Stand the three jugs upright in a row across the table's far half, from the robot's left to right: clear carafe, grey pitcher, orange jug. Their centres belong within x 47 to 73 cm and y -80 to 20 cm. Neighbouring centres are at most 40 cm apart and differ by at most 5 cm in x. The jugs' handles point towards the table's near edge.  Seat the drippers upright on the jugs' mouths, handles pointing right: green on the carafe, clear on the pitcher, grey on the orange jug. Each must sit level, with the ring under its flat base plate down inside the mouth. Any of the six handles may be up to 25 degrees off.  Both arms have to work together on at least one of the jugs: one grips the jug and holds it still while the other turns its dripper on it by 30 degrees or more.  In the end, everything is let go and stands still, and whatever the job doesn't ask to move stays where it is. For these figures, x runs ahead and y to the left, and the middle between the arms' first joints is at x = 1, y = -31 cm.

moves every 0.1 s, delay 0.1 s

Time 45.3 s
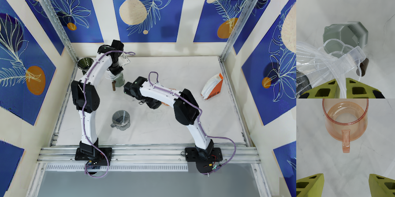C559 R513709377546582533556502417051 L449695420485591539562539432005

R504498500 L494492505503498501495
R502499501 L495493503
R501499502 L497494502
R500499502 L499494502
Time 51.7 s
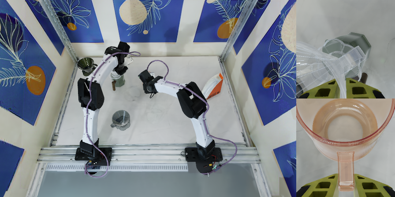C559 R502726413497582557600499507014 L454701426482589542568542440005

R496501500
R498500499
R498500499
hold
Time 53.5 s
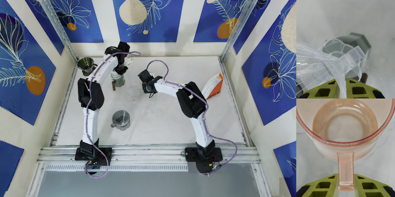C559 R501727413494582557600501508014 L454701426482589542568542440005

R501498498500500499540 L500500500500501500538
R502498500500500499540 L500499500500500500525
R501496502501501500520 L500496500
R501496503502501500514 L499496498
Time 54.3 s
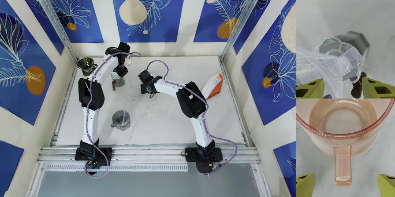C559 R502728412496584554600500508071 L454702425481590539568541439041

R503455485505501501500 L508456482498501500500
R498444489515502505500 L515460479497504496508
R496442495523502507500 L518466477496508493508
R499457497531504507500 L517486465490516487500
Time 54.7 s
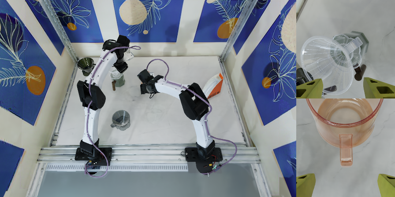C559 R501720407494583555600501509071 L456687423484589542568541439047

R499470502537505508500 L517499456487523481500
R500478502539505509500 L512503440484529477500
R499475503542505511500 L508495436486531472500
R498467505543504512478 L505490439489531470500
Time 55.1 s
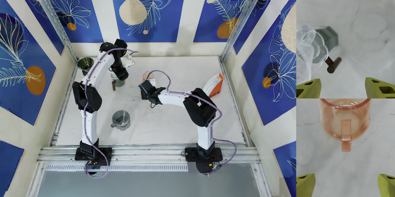C559 R502721401493569572600500509071 L459692407504598522559515421049

R497460505543504513478 L507494439490532469500
R497457504541504514488 L508502438489533469500
R499459502539504513500 L508506435487533469500
R502467500535504511500 L506508437487532470500
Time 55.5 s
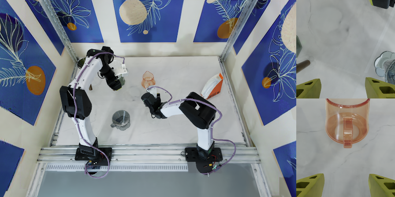C559 R502721398489545589599502511050 L456694389532595500537488408049

R505478497531504508500 L505510436486531471500
R506485497525504506500 L505511442487527474500
R505486497522503505500 L504512449487524477500
R505486507517503505500 L503513462488518481500
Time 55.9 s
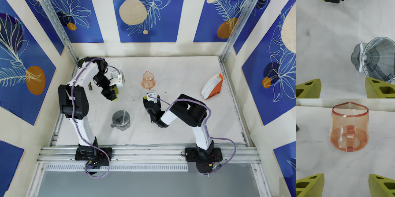C559 R501722397487524596599502513050 L455701374549584476506469405049

R506491514513504503500 L502516471487513485500
R507489512509504503500 L502509478489507489500
R506484510508504503500 L503501481491504492500
R505479507508503505500 L503494482493501494500
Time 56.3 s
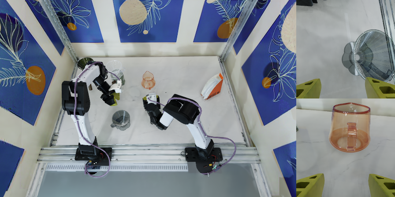C559 R501725398487518597599500513050 L454707370552577463490463408049

R503480505507503505500 L503493483493500495500
R504482505507503504500 L502493483492500496500
R504483504506503504500 L502493483492499496500
R504484504506503504500 L502493485493499497500
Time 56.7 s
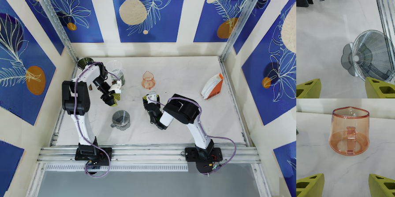C559 R501723399487516598599500513050 L454707369553576462488463408049

R504488503504503503500 L501494488494499498500
R503491502503502502500 L500493491496500499500
R502495501 L500493492496500500500
R501497500 L499494492496500500500
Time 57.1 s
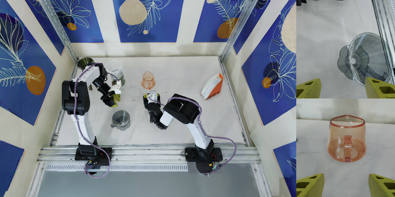C559 R502720400489512599599502511050 L455707368556573461487461409049

L499494492496500500500
L499494492496500500500
L499494491496500501500
L499494491496500501500
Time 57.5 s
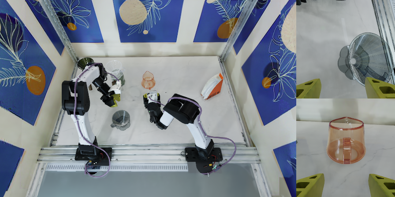C559 R502720400489511599599502511050 L455707368556573461487461409049

L499494491496500501500
L499494491496500501500
L500495491496500501500
L499495491495500501500
L499495492495500501500
L499496492495500501500
L500496492495500501500
L500496492495500501500
L499496492495500501500
L499496492495500501500
L500496490494498501500
L500496488494496501500
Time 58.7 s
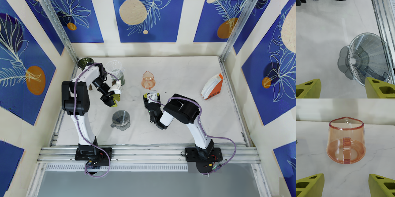C559 R502720400489511599599502511050 L455706368556573461487461409049

L501498484493495501500
L502499483493494501500
L505502486495495500500
L507505491497496499500
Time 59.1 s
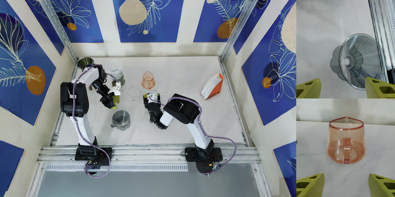C559 R502720400489511599599502511050 L454706364556572460491457410049

L511511495500497499500
L515516500502497498500
L521523501505498498500
L527529505509498497500
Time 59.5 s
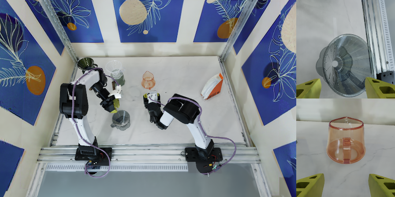C559 R502720400489511599599502511050 L455707357556569454495448415049

L528533508512499497500
L528534512515499496500
L521531516515500497500
L515526518514500497500
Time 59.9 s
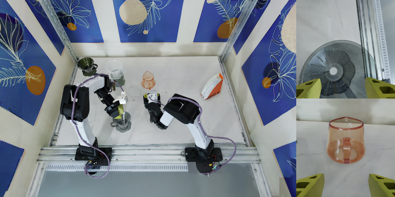C559 R502720400489511599599502511050 L461712350555567451495443418049

L511519523515500497500
L509517523514500496500
L509516523514500496500
L508515523514500496500
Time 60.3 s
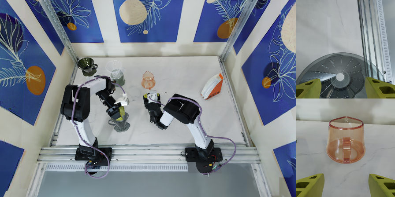C559 R502720400489511599599502511050 L462714349555567451496443418049

L508515523514501496500
L509515523514501496500
L508514523514501496460
L507513521513500496460
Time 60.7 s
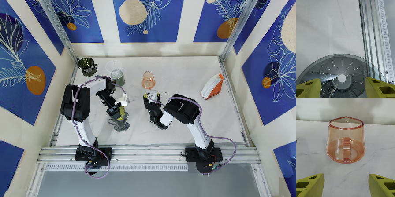C559 R502720400489511599599502511050 L463715350555568452496445417039

L506511520511500497470
L505509517510500498490
L503506513507500498500
L502504509504500499500
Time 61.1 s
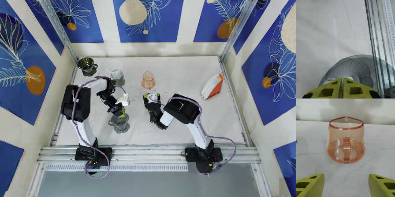C559 R502720400489511599599502511050 L464717352556570456494450413000

L501492504501499500500
L500482502499499500500
L501467507499496500500
L501453511499492501500
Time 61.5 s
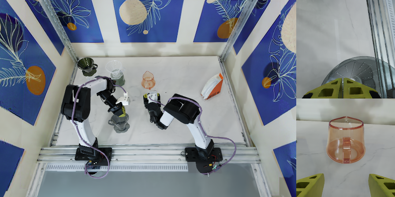C559 R502720400489511599599502511050 L464716353557570457495451413000

L501446529500483501500
L501444542499474502500
L501448562498465502500
L500451574498459502500
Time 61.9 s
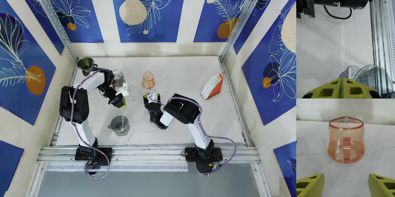C559 R502720400489511599599502511050 L467703363562572468508454412000

L503455583498455502500
L507462590498454502500
L513468592499453502500
L518472592500452503500
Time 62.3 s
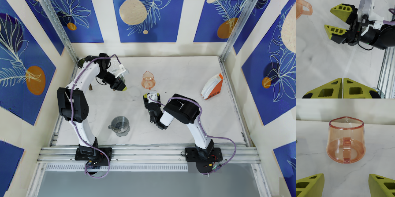C559 R502720400489511599599502511050 L470688385568573494543454423000

R499500500 L525474587502450505500
R498500500500499500500 L533472585504449505500
R496503509500497500500 L541474580505449505500
R495504518500496500500 L544475577507448504500
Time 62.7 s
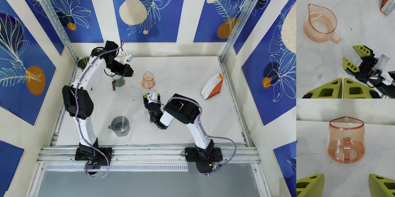C559 R502720400488511599599502511050 L482681405561577519573454449000

R495506530500497500500 L543481568508453503500
R492508538 L541485560510458502500
R490513535 L529494549510467500500
R491520528498499496500 L519503540510473500500
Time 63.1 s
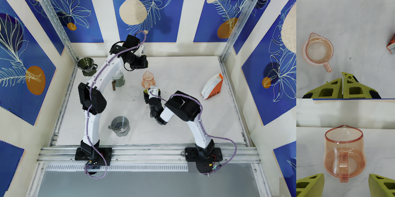C559 R502717409488509599599506512050 L501678417548579538587457477000

R493520517497499496500 L505502531509481500500
R495518511498499496500 L500497529510488500500
R496516507498499497500 L498495527510492500500
R497516506498500497500 L498496525509493500500
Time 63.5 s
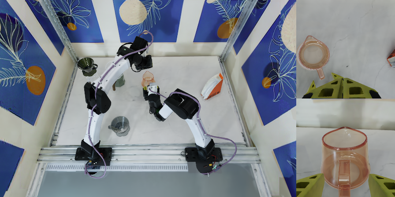C559 R501718414487509599599505512050 L505680419543579543590458488000

R497516505498500497500 L498496525509494500500
R498515505 L498496525510494500500
R498515504 L498496525510494500500
R498515504 L498496525510494500500
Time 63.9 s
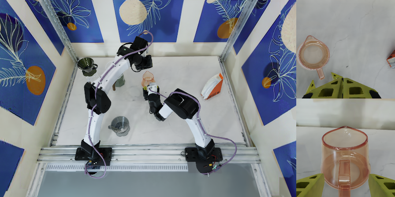C559 R501719414487510599599504512050 L505680420543579544590458489000

R499513503499500498460 L498494522509495500500
R499507502500500499460 L499495518507497500500
R499501501500500500469 L499496512505498500500
R499498501501500500487 L500494507504499499500
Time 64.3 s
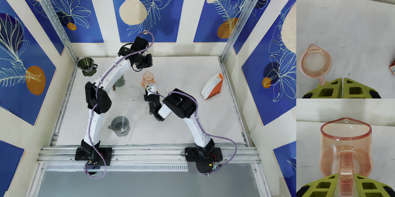C559 R501723415487512598599502513013 L505681424540577549591459490000

R500499501501500500487 L501492504503500499500
R500498501501500501487 L501493501
L500495499
L500495499
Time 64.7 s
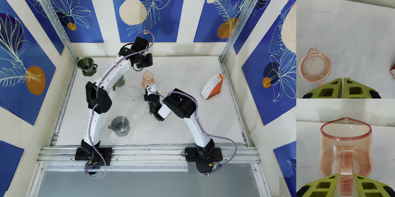C559 R500723415487512598599502513013 L505680425540576551591459490000

L500495499
L501495499
L501496499
L500498498
L500502498
L499503497
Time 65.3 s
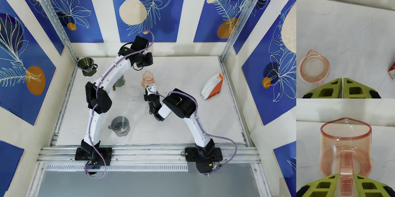C559 R500723415487512598599502513013 L506678426541575552590458489000

L499502498
L499503498
L500502497
L500502497
L499502498
L499502498
L499502498
L499502498
L499502499
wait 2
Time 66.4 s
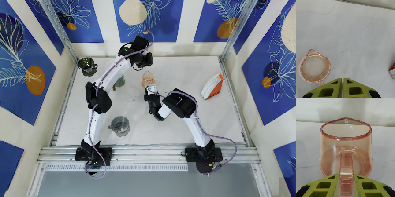C559 R500723415487512598599502513013 L505679425540575552590459489000

L498502491501510501540
L497503482503520502540
L489505466504532503535
L482492459508539501511
L475483455511543500506
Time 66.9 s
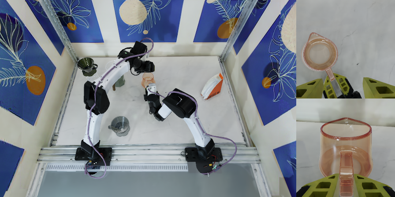C559 R500723415487512598599502513013 L502690417542582538590465475046

L475481452512545499500
L475489449510547500500
L473499443507547502500
L470506439505547504500
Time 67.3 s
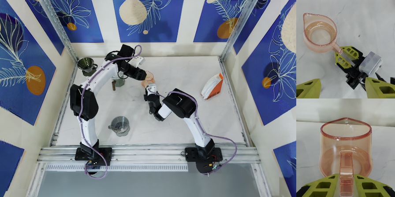C559 R500723415487511598599502513013 L491689403552582524574471440049

L467508436503547505500
L466507435503548505500
L466506435503548505500
L465507434502547505500
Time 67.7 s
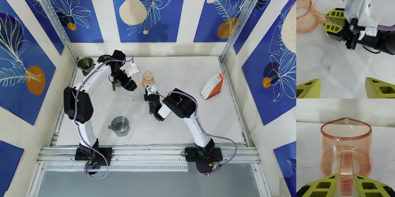C559 R500722415487511598599503513013 L479694388551586505543480412049

L465507433500546505500
L465507436500544505500
L464508438500543506500
L468508446500537506500
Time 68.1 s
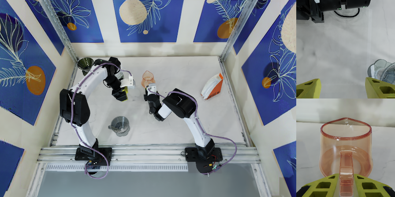C559 R500722415487511598599503513013 L468698373543589487503484401049

L472507453500531505500
L482511461498521504500
L491515465496513503500
L496510473495506502500
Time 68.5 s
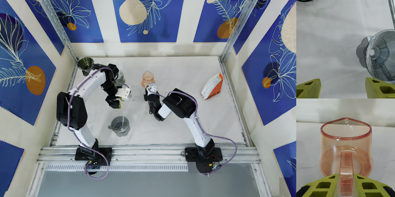C559 R500722415487511598599503513013 L460703362533592478475486404049

L498503483497503500500
L501497491
L501496492
L501496491
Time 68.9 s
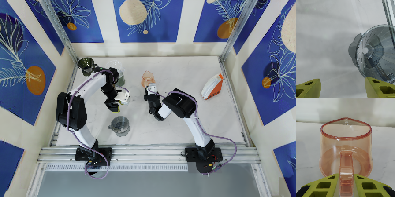C559 R500722415487511598599503513013 L459706359531592474472483405049

L501496491
L501496492
L501498493
L501499494
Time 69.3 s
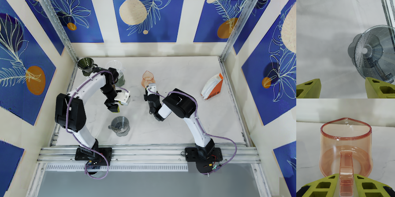C559 R500722415487511598599503513013 L459705358531592475472484405049

L500500495
L500499496
L500499497
L500499497
L500499497
L500499497
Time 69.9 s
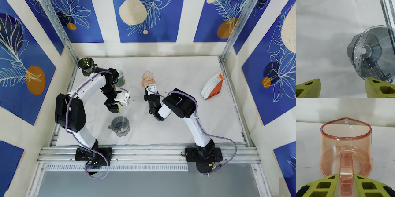C559 R500722415487511598599503513013 L459705358531592475472484405049

L501499498
hold
hold
hold
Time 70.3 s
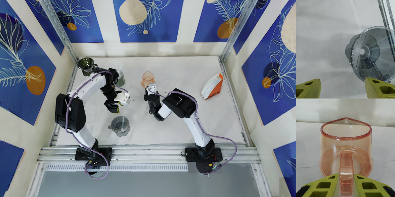C559 R500722415487511598599503513013 L459705357531591474472483406049

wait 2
L501506495495497501500
L501512490491494503500
L502520485485491504500
L504526483480489506500
L508532485481490505500
